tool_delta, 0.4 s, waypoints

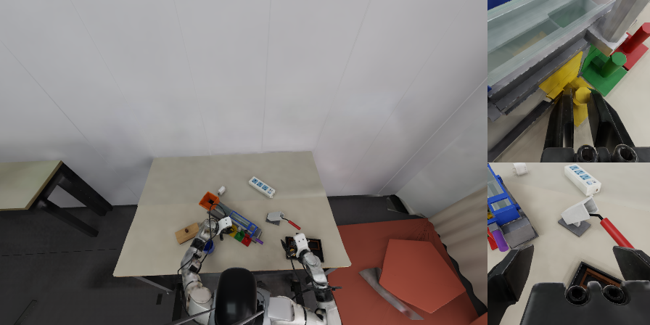R 195 961 330, -36 47 81, 92 1 40, 80. L -94 1062 409, 68 72 15, 22 -1 -97, 13. Camera 1093, -2 76 65, 100 3 0

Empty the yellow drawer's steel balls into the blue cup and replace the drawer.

R501501500 L488517489500500499487
